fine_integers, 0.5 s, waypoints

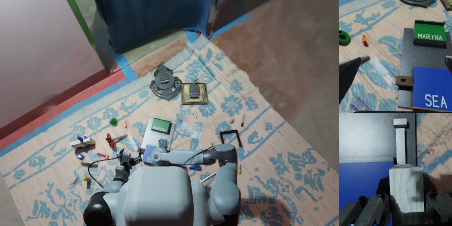R 319 17 73, 26 -6 -96, -22 -98 0, 25. L 300 205 237, 81 -12 -57, -13 -99 3, 101. Camera 48 -24 1555, 35 0 -94, 0 -100 0
31928,1691,7309,30610,-3329,4237,2517,29982,20491,23662,27074,-1580,14048,10140

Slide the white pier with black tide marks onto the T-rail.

33260,1238,7656,30609,-3353,4245,2124,29982,20490,23662,27074,-1580,14048,10140
